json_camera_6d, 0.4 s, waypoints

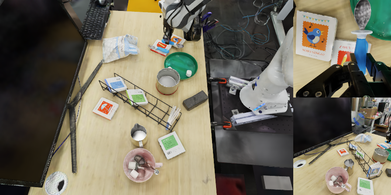R 117 -310 1021, 0 45 89, -38 83 -41, 21. Camera 854, 0 -46 -89
{"arm": {"position": [0.117, -0.310, 1.021], "rotation": [0.925, 0.338, -0.172, -0.379, 0.828, -0.413], "gripper": 0.021}}

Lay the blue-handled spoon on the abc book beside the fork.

{"arm": {"position": [0.079, -0.341, 1.072], "rotation": [0.891, 0.402, -0.210, -0.453, 0.791, -0.411], "gripper": 0.000}}
